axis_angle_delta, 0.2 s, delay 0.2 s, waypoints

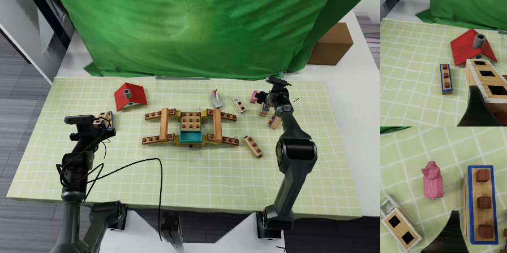R 515 -336 98, 47 -14 -87, -29 -96 0, 62. L 274 343 260, 82 13 -55, 17 -99 2, 31. Camera -83 -6 977, 45 3 -89, 5 -100 0

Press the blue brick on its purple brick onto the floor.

right position: 0.8 -0.2 -1.5; rotation: -0.10 -0.90 -0.43 0.5; gripper: 6.2
left position: 0.1 0.0 -0.1; rotation: 0.81 0.48 -0.34 0.6; gripper: 0.0
